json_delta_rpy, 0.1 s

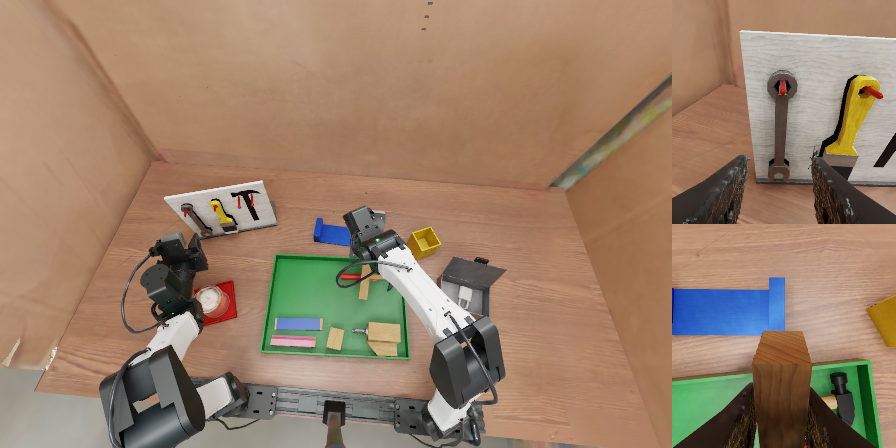R 410 -64 136, 46 -7 -88, -6 -100 4, 25. L 367 433 179, 94 28 -19, 29 -96 1, 43. Camera 62 10 881, 48 3 -87, 8 -100 1

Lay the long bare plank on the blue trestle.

{"right": {"rotation": {"roll": -0.1, "pitch": -0.1, "yaw": -0.1}, "grip": 0.00}}
